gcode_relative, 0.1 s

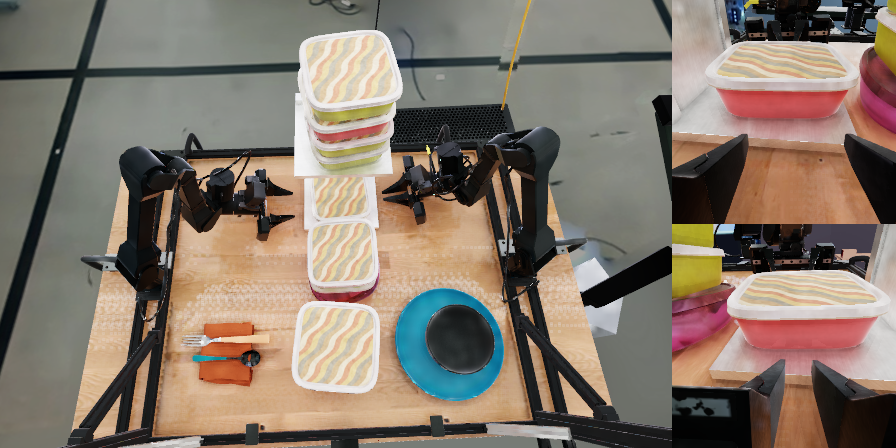R 208 -142 41, -8 96 -26, 100 7 -4, 17. L 187 122 46, 8 -96 -27, -100 -8 1, 65. Camera -256 16 968, 38 -2 -92, -4 -100 0

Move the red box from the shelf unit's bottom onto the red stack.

T1 G91 G1 X2.2 Y-0.1 Z-0.8 A0.0 B0.0 C0.0 S16.6
T2 G91 G1 X1.5 Y0.1 Z-0.7 A0.0 B0.0 C0.0 S65.5
